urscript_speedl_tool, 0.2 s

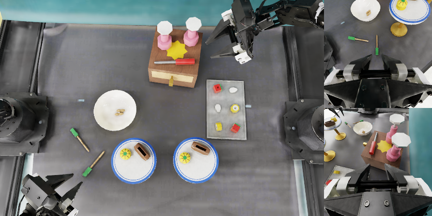R 146 658 385, -79 58 -17, -20 2 98, 43. L -252 736 10, 45 69 57, 79 -1 -61, 29. Camera 787, -1 96 29, 100 1 0

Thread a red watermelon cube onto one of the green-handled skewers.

speedl(in_tool([-0.081, -0.111, 0.000, 0.05, -0.56, -0.09]), a=5) # right
rq_move(74) # right
speedl(in_tool([0.000, 0.000, 0.000, 0.00, 0.00, 0.00]), a=5) # left
rq_move(130) # left
